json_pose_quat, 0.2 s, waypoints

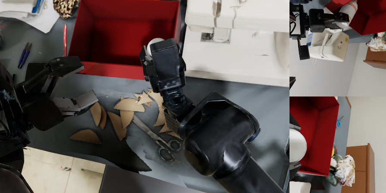R 422 -42 141, 80 42 -42, 43 -90 -8, 55. L 276 31 310, 68 -68 -27, 37 0 93, 90. Camera 182 -169 713, 19 22 -96, 21 -96 -18
{"right": {"position": [0.422, -0.042, 0.141], "rotation": [0.152, -0.825, -0.167, -0.518], "gripper": 0.055}, "left": {"position": [0.276, 0.031, 0.310], "rotation": [0.583, 0.692, 0.397, 0.153], "gripper": 0.090}}

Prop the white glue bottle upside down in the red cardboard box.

{"right": {"position": [0.420, -0.042, 0.138], "gripper": 0.069}}
